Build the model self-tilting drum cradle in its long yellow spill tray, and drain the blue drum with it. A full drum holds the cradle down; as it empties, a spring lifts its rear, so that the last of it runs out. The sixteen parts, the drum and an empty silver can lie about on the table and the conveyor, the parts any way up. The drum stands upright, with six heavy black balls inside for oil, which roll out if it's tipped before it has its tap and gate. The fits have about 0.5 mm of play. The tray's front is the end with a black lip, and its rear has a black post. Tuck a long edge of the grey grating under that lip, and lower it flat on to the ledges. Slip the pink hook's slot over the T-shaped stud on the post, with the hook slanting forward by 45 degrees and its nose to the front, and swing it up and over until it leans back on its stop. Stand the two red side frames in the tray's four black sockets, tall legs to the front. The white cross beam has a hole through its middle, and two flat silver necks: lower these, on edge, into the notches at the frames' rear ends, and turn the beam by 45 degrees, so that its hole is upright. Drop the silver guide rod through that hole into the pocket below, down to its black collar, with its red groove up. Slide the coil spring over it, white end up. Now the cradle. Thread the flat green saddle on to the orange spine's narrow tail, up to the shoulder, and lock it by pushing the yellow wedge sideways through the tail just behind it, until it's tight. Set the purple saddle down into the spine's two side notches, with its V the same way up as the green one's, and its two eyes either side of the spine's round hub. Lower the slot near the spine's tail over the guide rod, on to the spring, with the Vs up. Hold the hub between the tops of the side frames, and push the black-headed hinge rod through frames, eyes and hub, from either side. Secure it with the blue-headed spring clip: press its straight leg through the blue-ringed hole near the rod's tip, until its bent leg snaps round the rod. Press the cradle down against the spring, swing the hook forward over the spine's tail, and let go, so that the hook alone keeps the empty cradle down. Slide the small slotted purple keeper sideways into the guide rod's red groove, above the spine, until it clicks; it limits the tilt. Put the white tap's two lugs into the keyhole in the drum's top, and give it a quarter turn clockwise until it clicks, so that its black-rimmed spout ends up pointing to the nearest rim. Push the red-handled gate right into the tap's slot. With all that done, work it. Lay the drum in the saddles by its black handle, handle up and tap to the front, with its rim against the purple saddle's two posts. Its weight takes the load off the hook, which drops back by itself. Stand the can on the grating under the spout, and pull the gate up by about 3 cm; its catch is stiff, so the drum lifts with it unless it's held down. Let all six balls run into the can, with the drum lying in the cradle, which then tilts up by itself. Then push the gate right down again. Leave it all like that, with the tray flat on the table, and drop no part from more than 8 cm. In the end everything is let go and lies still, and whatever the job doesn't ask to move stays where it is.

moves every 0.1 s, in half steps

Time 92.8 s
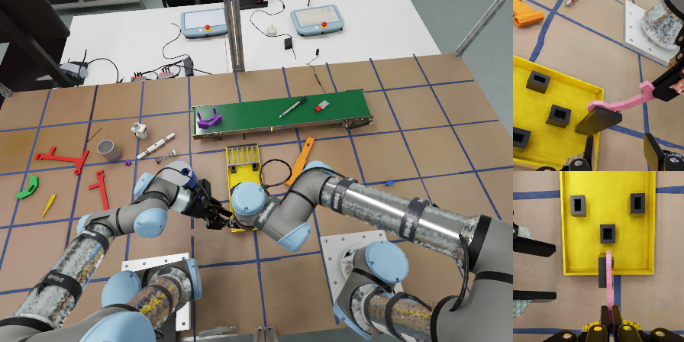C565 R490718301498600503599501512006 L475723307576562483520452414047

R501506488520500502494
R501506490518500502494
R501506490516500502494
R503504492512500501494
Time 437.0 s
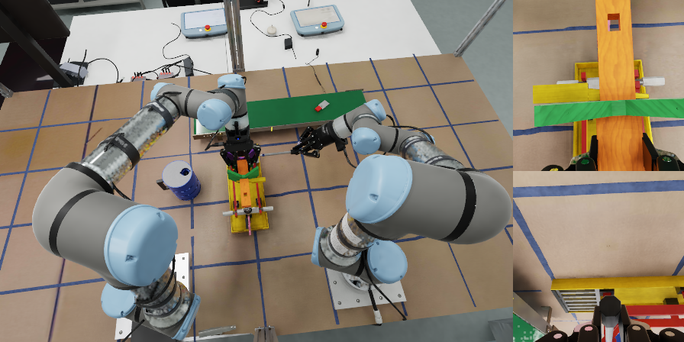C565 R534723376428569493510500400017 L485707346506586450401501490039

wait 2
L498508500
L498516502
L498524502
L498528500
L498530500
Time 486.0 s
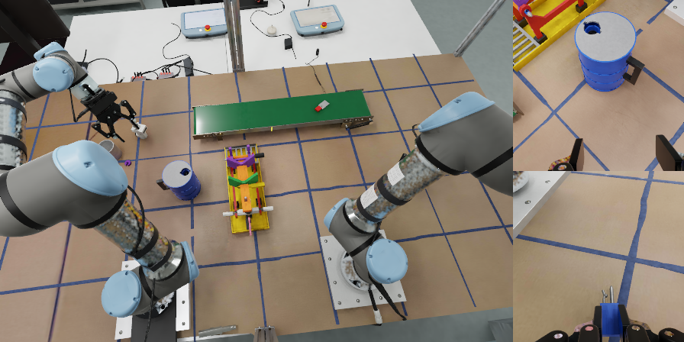C565 R634742352435571473462500592017 L383694377541585468440499420065

L409510489500486500500
L451506492500492500500
L476504497
L488504499
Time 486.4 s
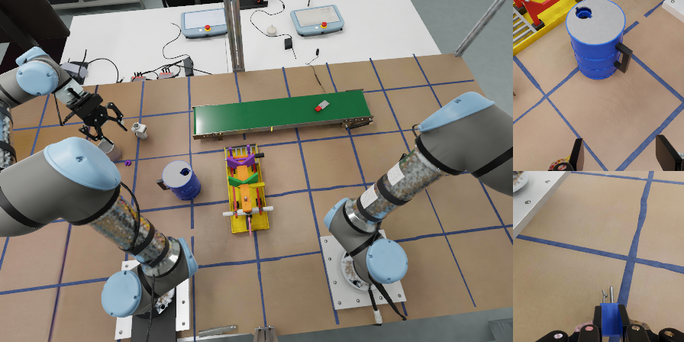C565 R634742352435571473462500592017 L374694376543585470444499417065

L494502499
hold
hold
hold
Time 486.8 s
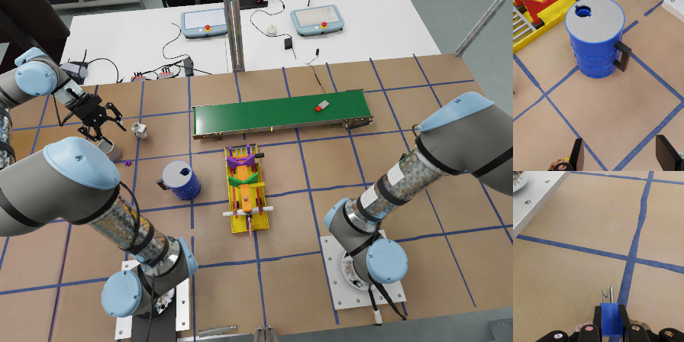C565 R634742352435571473462500592017 L374694376543585470444499417065

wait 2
R500500502
R497498506504494500490
R495496511508484503490
R490492519512472503490
R483488526517460506490
R477486535521448511490
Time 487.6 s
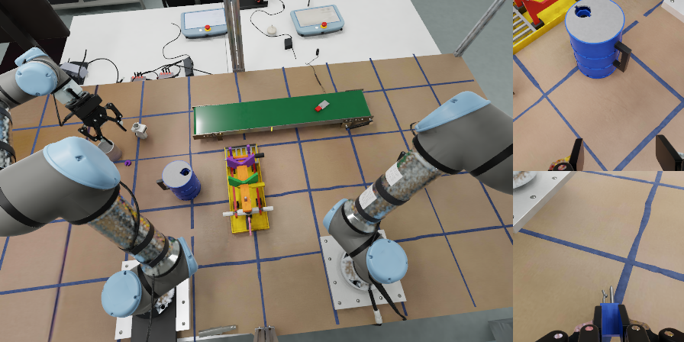C565 R633741354437571470453495588017 L374694376543585470444499417065

R470482543527438513490
R464480550528428516490
R457476555532418520490
R450474562533408522490
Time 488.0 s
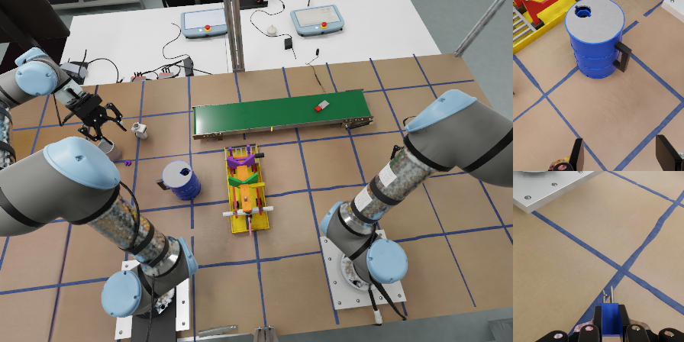C565 R629739360442572461431482570017 L374694376543585470444499417065

R443472566535402527490
R435468570534394531490
R426466573534390534490
R420464575534386538490
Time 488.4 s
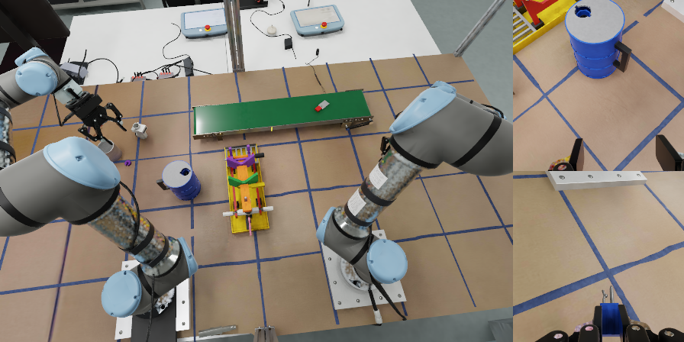C565 R622735369453572449412465531017 L374694376543585470444499417065

R412462576531382540490
R406460575529380544490
R398458574525378545490
R394458571520378547490
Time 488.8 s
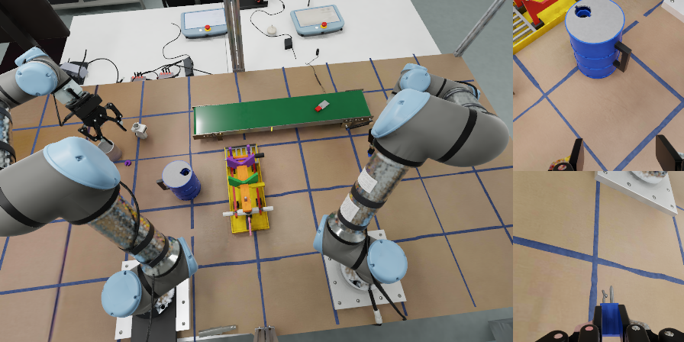C565 R613731377467573440414450488017 L374694376543585470444499417065

R389458567518380547490
R387458563514382546490
R386458556510386546490
R387460552506390545490
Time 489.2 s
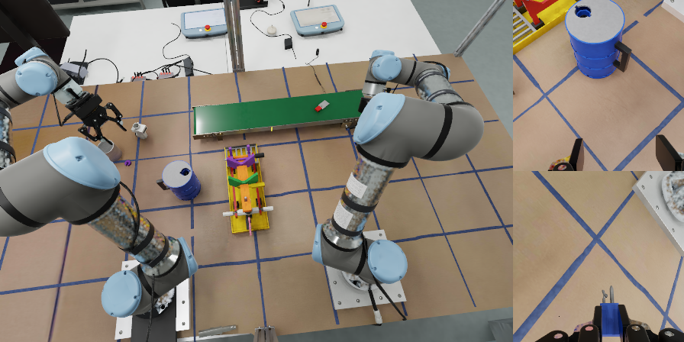C565 R598725386487573433447438443017 L374694376543585470444499417065

R387460546503396543490
R392462539501402540490
R399466534500410536490
R406468529498420532490
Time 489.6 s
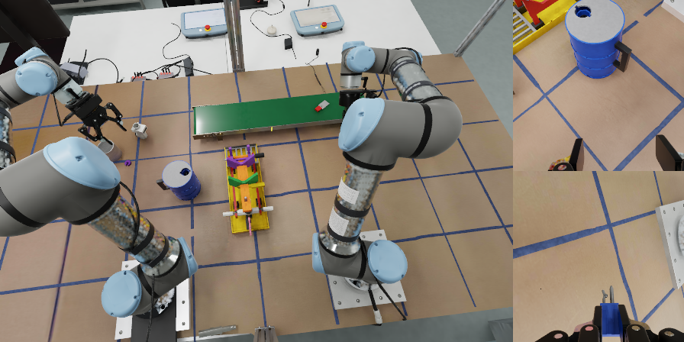C565 R585720391503573432486433428017 L374694376543585470444499417065

R416472524497430528490
R429476517495440524490
R442482513496452520490
R459488509496466514490
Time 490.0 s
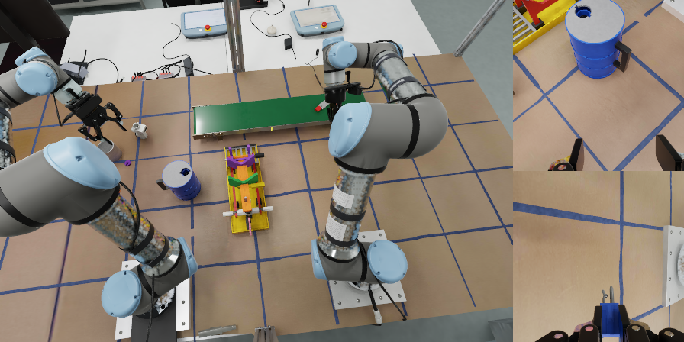C565 R576717393514573433512431428017 L374694376543585470444499417065

R473492505497478508490
R486496502500488504490
R492498501500494502490
hold
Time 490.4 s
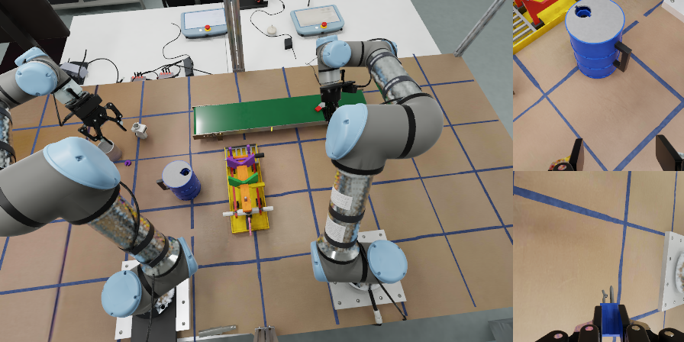C565 R573717394516573433519431430017 L374694376543585470444499417065

hold
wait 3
R498500502500498502490
R490498503500492504490
R477494505497480508490
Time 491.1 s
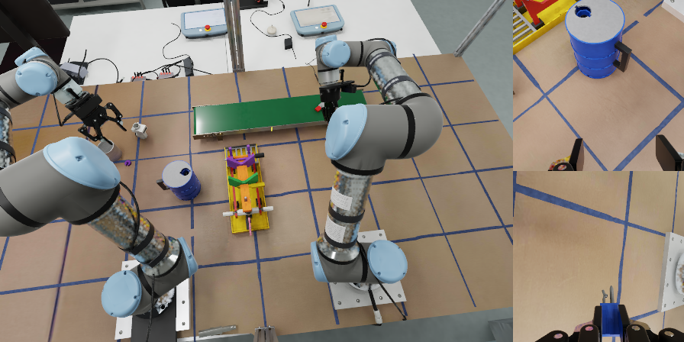C565 R573716394517573434520432430017 L374694376543585470444499417065

R459490507497468512490
R438484508494454517490
R420480508491442521490
R400476508487428527490
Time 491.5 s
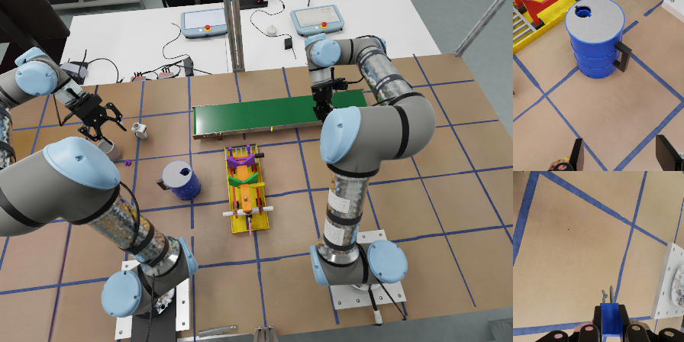C565 R568715395522573435533432435017 L374694376543585470444499417065

R384472506484418530490
R369468504480408532490
R353464498478398533490
R340460492473392535490
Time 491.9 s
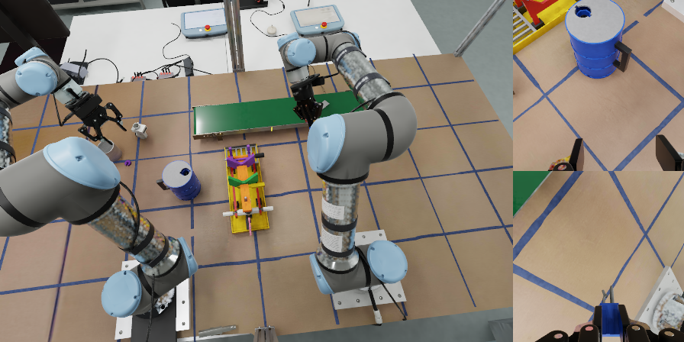C565 R551711396537573442565435460017 L374694376543585470444499417065

R329458485469386534490
R322456476466380534490
R315454467462378534490
R312454456458376531490
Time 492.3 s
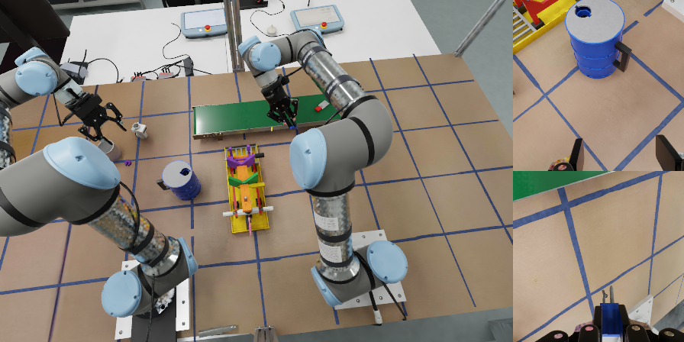C565 R530705393552572454583444506017 L374694376543585470444499417065

R311454446456376529490
R312454436455376525490
R315454429453378520490
R322454421454382516490
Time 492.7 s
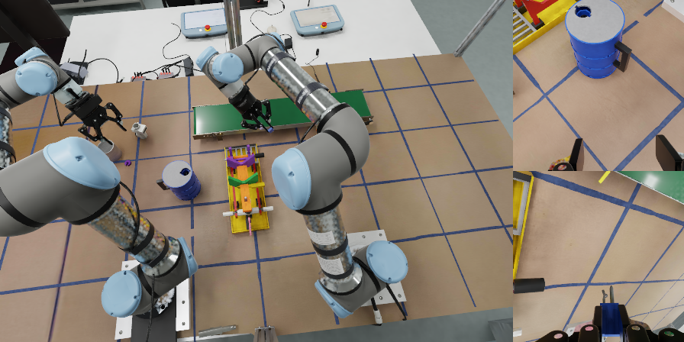C565 R507699387563572472572459557017 L374694376543585470444499417065

R333456417454388512490
R343458414457396509490
R358462414459404505490
R373466416461412503490
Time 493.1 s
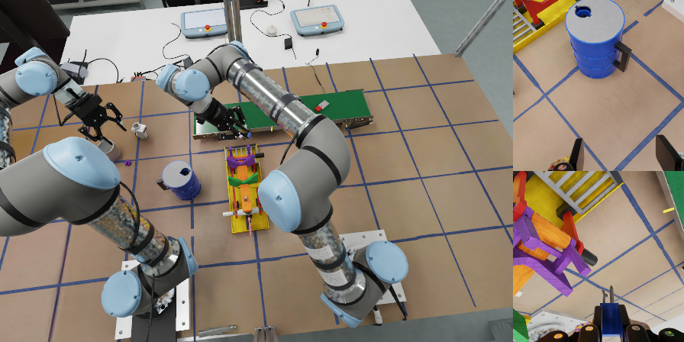C565 R490695378569572487544474586017 L374694376543585470444499417065

R389470422466424500490
R408474432472434501490
R428480445476448499490
R449486459484462498490
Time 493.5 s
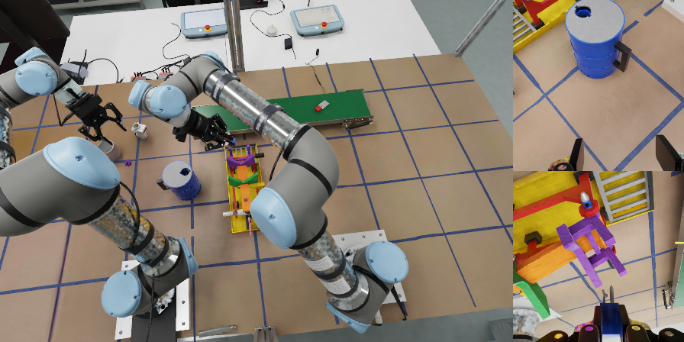C565 R477691369570571499515486598017 L374694376543585470444499417065

R469492474490476499490
R482496484494488499490
R491500491496494500490
R497502496
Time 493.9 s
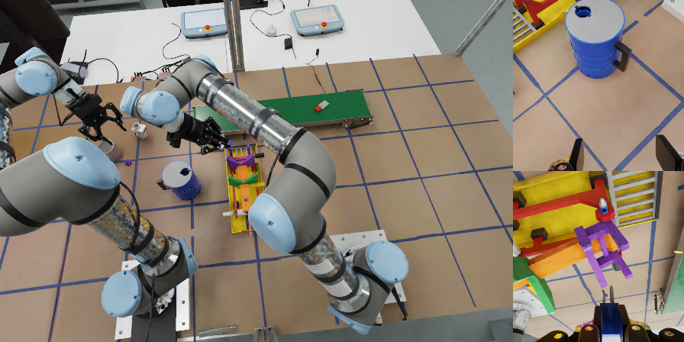C565 R473690366570571503505490599017 L374694376543585470444499417065

hold
hold
hold
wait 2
R485540506496490500490
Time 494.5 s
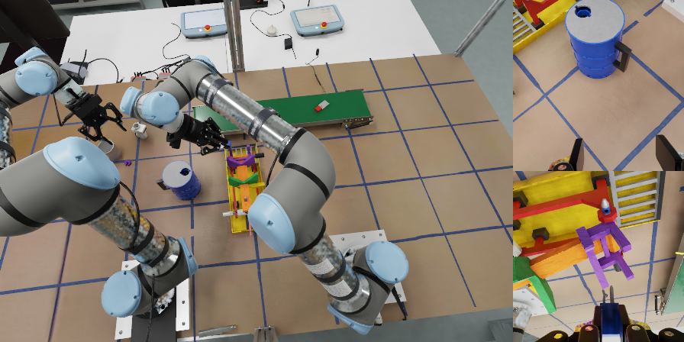C565 R473690366570571503505491600017 L374694376543585470444499417065

R462614517488472499490
R451654520484462498490
R458636517486466496490
R470598510490476497490
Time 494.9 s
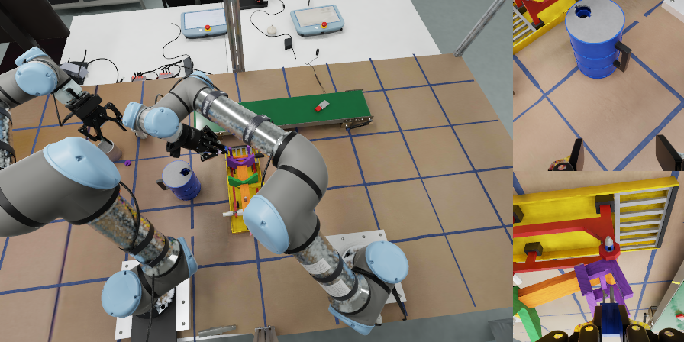C565 R468704368570571507493497600017 L374694376543585470444499417065

R485556506494486499490
R494528503498494500490
R498514502
R500506502
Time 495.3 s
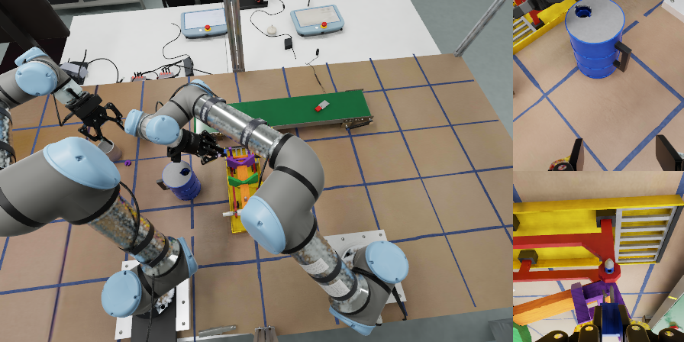C565 R467709368570571509489498599017 L374694376543585470444499417065

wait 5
R500500500
R500504500
R500506500
R500508500
R500510500
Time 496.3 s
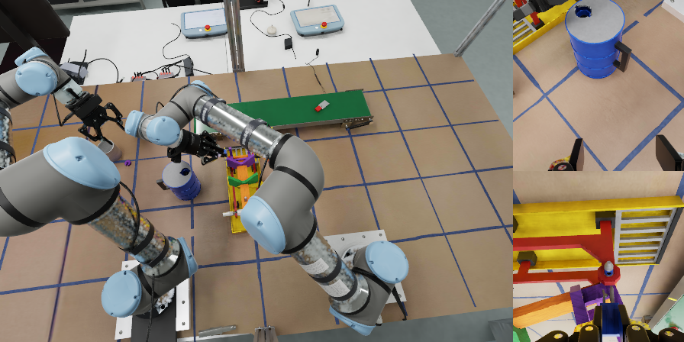C565 R467710368570571509489498599017 L374694376543585470444499417065

R500510500
R500510498
R500510498
R500510498
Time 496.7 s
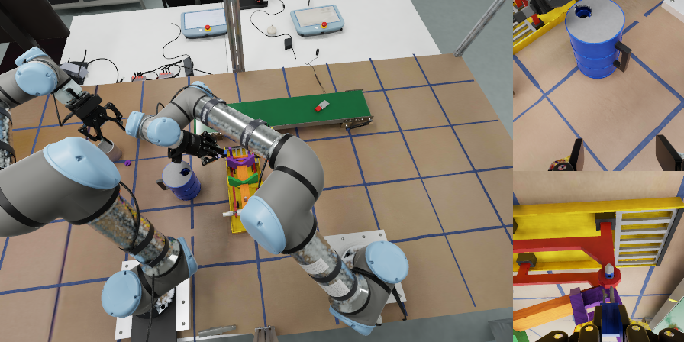C565 R467711368570571509489498599017 L374694376543585470444499417065

R500510500
R500510500
R498510500
R500512500
